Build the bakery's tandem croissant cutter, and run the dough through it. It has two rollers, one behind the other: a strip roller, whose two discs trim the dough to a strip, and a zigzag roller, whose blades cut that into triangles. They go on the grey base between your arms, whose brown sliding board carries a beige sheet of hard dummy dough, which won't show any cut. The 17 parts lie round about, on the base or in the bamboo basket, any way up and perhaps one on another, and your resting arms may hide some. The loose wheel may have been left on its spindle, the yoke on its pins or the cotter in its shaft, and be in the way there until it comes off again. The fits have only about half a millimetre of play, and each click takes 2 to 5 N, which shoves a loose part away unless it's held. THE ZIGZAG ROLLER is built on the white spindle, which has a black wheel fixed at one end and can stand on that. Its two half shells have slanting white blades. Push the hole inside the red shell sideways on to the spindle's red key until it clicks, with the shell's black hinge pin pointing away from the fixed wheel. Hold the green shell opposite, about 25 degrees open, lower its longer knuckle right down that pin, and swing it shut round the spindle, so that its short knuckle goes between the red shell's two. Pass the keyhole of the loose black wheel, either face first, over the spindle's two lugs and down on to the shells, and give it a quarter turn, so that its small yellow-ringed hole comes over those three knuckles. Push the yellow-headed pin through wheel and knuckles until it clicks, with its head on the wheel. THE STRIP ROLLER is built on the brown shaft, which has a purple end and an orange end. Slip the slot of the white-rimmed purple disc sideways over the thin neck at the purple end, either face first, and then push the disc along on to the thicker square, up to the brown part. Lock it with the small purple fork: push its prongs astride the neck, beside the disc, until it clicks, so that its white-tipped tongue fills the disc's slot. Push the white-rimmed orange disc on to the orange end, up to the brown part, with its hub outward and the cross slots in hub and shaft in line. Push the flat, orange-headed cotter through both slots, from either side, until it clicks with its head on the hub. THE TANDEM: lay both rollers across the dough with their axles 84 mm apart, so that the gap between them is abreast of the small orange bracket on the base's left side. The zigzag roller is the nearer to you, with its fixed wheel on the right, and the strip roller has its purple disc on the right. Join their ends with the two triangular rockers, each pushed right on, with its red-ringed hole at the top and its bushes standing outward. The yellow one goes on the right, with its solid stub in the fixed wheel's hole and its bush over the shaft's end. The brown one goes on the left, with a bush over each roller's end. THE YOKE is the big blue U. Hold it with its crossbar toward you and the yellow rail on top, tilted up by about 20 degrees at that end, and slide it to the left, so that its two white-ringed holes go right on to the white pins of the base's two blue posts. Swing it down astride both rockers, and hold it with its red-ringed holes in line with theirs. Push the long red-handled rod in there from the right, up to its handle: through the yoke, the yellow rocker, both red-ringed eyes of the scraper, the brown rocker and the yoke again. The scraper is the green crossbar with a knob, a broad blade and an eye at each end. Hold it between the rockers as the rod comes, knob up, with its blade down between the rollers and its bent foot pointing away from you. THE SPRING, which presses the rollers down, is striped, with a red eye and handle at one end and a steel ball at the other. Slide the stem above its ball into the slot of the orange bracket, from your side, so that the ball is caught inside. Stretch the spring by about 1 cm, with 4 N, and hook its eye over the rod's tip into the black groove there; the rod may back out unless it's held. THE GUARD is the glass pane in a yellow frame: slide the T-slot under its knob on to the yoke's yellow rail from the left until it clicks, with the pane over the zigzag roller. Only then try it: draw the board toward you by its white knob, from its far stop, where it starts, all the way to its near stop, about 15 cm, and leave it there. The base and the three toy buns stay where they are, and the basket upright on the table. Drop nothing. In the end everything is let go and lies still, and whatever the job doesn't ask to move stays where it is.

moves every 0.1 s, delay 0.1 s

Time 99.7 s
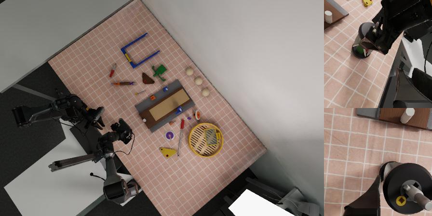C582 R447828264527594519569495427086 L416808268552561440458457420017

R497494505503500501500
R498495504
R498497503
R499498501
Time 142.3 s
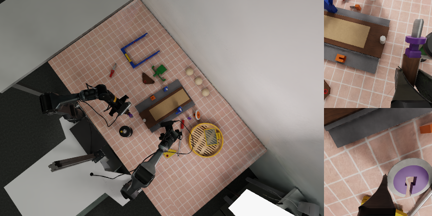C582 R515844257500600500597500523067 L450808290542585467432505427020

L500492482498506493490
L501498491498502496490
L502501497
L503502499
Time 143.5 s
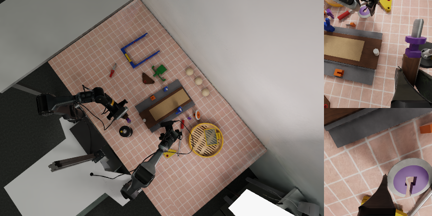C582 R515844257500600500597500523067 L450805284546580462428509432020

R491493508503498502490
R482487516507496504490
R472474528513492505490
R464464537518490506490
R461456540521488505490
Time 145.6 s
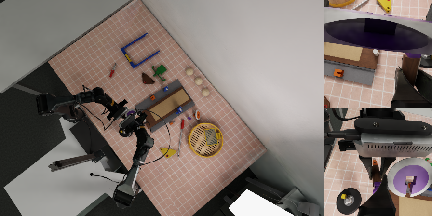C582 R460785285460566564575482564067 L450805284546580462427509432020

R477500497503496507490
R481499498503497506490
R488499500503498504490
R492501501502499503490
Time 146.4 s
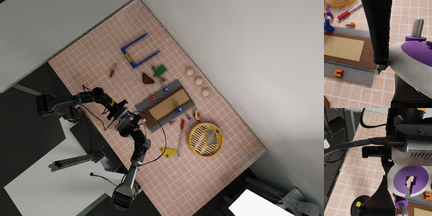C582 R451787282450561561571488569067 L450805284546580462427509432020

R496504499501500503490
R498502501
R499499502
R499498503
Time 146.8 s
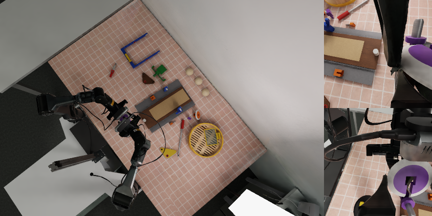C582 R449789281449561561570489570067 L450805284546580462427509432020

R500498503
R500498503
R500499502
hold
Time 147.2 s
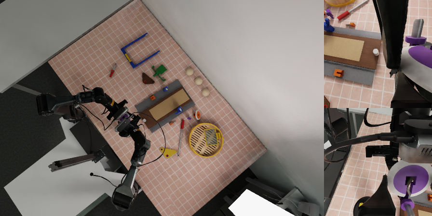C582 R449789281448560561571489570067 L450805284546580462427509432020

hold
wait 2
R500501500
R501503499
R501504499
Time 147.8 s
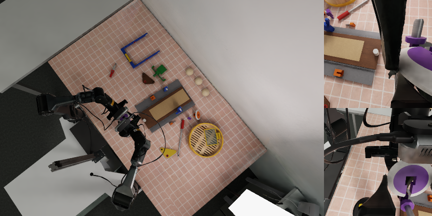C582 R449789282448559562571489570067 L450805284546580462427509432020

R501504499499500500490
R501504499
R502504499
R503505498
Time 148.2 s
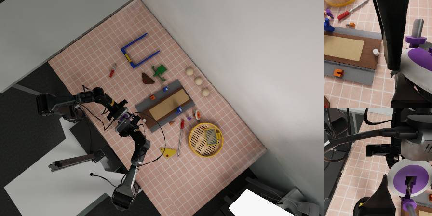C582 R449790281448559561571490570067 L450805284546580462427509432020

R504505498
R505506498
R506507498
R506506498
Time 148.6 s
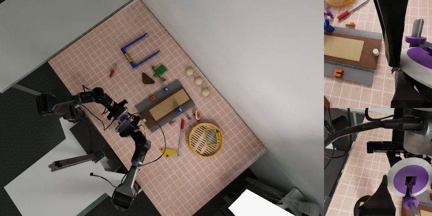C582 R449791281448559561570490570067 L450805284546580462427509432020

R506505499
R506505499
R506505499
R506505499
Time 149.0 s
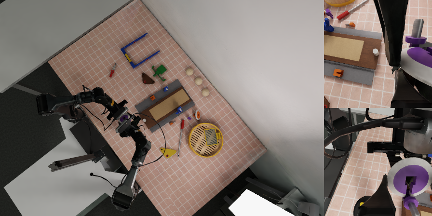C582 R449791280447558562570490570067 L450805284546580462427509432020

R506505499
R505505499
R504505499
R504505499
R503505499
R503504499
R502504499
R502503499
R502503499
R501503499
R501503499
R501502500
R501502500
R501502500
R501502500
R501502500
R501502500
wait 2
R501502500
R499497502
R497493504
R496492505
R492488506500499501490
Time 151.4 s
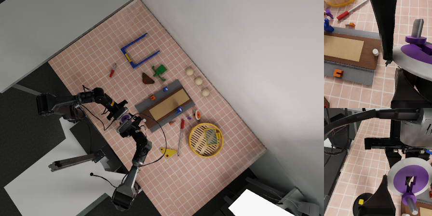C582 R451793280449561561571490570067 L450805284546580462428509432020

R488482507503499503490
R487481506504498503490
R487481506504498502490
R487481506505498502490
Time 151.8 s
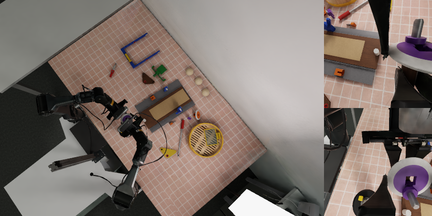C582 R452794280450563559572492569067 L450805285546580462428510431020

R487481506505498502490
R487481506505498503490
R489482506504498503490
R491486504503499502490
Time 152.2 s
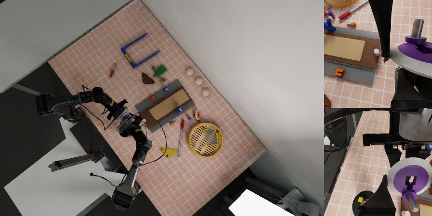C582 R451792281450562560571491569067 L450804285547580463428510431020

R494492502
R497498499
L500501502
L500501502
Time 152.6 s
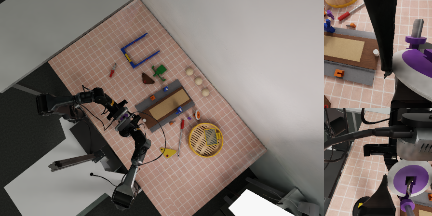C582 R450790282448560561571490570067 L450804284546580462428510432020

L501501502
R500501497 L501501502
R501502496500501501490
R501502496
R501502498
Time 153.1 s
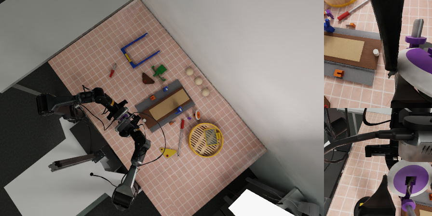C582 R449790281448560561571491570067 L450805284546580462427510432020

R502501500
R503501500
R503501500
R502501500
hold
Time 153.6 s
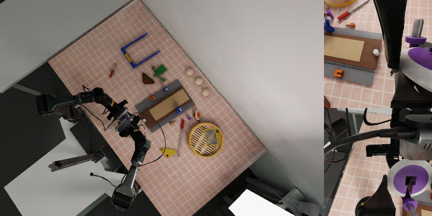C582 R449790281448560561572492569067 L450805284546580462427510432020

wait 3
R502501501499501500490
R503502501498502501490
R503502501
R502502501
R502502501
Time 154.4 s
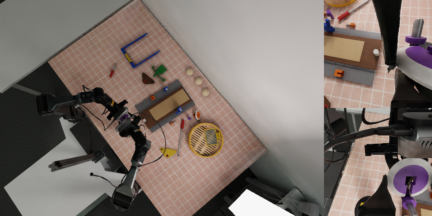C582 R450790281448560561572492568067 L450805284546580462427510432020

R501502501
R501502501
R501502501
hold
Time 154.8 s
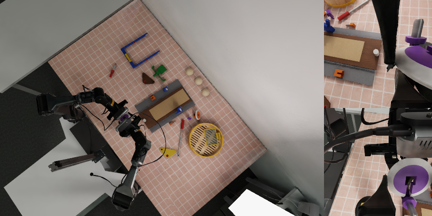C582 R450790281449560561573493568067 L450805284546580462427510432020

hold
hold
hold
hold
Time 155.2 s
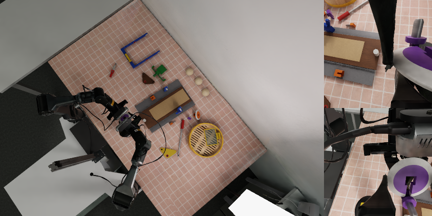C582 R450790281449560561573493568067 L450805284546580462427510432020

hold
R500500500499500499490
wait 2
R499501499
R500502498
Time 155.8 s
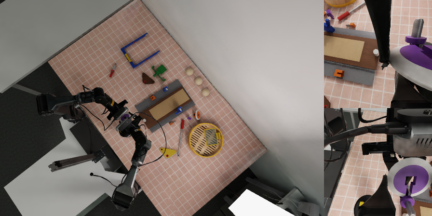C582 R451790281450561561573493568067 L450805284546580462427510432020

R500504498
R502506497
R503508496
R503506496
R502503498
hold
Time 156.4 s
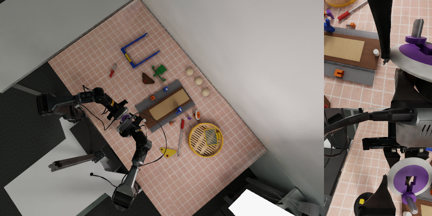C582 R451792280450562560573493568067 L450805284546580462427510432020

hold
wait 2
R500499500
R502502498
R503505497
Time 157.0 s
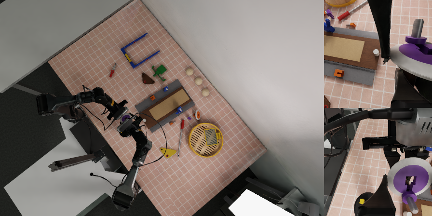C582 R452793280449561561573493568067 L450805284546580462427510432020

R505507496
R505507496
R504507496
R504506496
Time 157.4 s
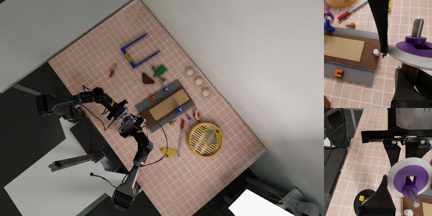C582 R453795279449561560573494568067 L450805284546580462427510432020

R504505497
R504505497
R503505497
R502503498
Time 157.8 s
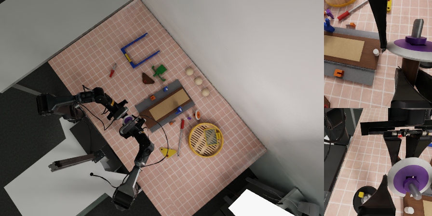C582 R454798278449561560573494568067 L450805284546580462427509432020

hold
hold
hold
hold
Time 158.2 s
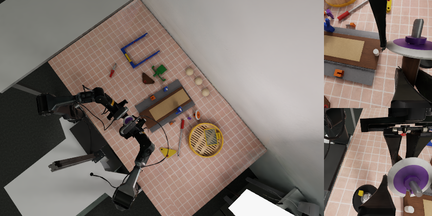C582 R455798278449561561573493568067 L450805284546580462427509432020

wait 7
R499501500
R499501501
R498501502
R497502502
R496503503
R496504503
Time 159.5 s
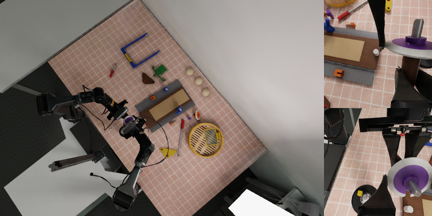C582 R455798278450561561574493567067 L450805284546580462427509432020

R495505504
R495506504
R495506503
R495506502
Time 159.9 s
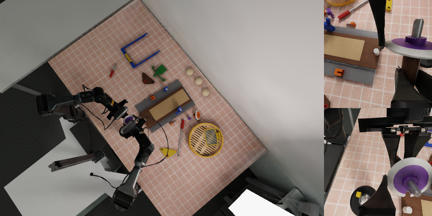C582 R455798279451561562574492567067 L450805285546580462428509431020

R495506502
R495505502
R495506502
R496505502
R496504501 L501499498
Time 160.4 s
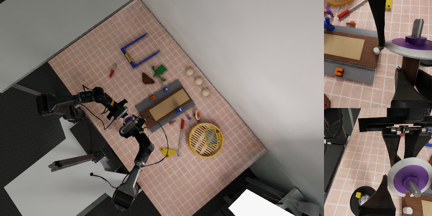C582 R455799279450561562574492567067 L450805285545581463427509432020

R497502501 L501498498
R497502501 L501497497
R498501500 L502497497
R498501500 L502497497
L502497498
L502497498
L502497498
L502497498
L502498498
L501498498
L501498498
L502498498
L502498498
L501498498
L501498498
R499499499 L502498498
R500498497 L502498498
R500497496 L501498498
R501497495 L501498498
R501497496 L501498498
R502497497 L501498498
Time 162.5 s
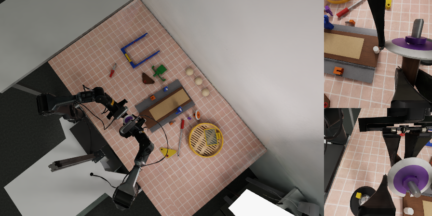C582 R455799279450561562574492567067 L449806285545581463427509432020

R501497497 L501498499
R501497497 L501498499
R501497497 L501498499
R501497497 L501498499
R501497497 L501499499
R501497497
R501497497 L501498499
R501497497 L501498499
R501497497 L501498499
R501497497
R501497497
R502496496 L501498499
R503495495
R503495495
R503494494
R503495495
